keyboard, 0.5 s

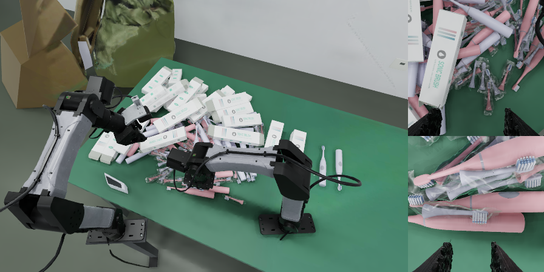R -13 792 315, 0 99 12, 98 3 -18, 32. L -210 610 418, 47 85 24, 45 -1 -89, 50. Camera 884, 0 83 56, 100 0 0

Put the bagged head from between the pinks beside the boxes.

R> d2 r1 x1
